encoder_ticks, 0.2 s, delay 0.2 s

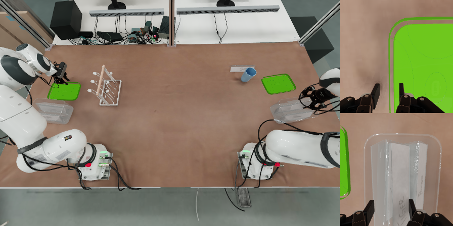R joints -21 -9 -27 -149 -2 141 34, 303 -835 151, 3 1 -100, -98 -19 -3, 60. L joints 27 41 4 -98 -3 140 125, 575 877 20, 0 0 -100, -100 4 0, 36. Camera -53 22 936, 35 1 -94, -1 -100 -1
1813,1948,1742,355,2021,3657,2440,60,2356,2514,2091,936,2010,3637,3471,36

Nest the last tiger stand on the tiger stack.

1826,2054,1745,386,2066,3709,2441,21,2355,2514,2091,936,2010,3637,3471,36
